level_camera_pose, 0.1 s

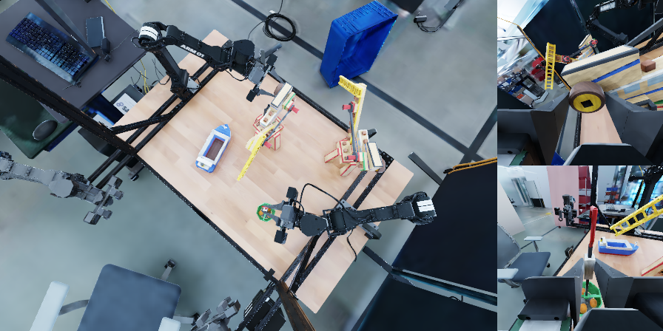R 58 870 59, -90 33 28, 30 0 95, 14. L 110 851 514, 86 22 -47, -51 51 -69, 51. Camera 1109, 0 97 24, 100 0 0
R515717265410533528530500595014 L528713379586522453449551431051

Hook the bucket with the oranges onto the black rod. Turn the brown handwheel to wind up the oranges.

R521717270415531542544499590000 L528713379586522453449551431010
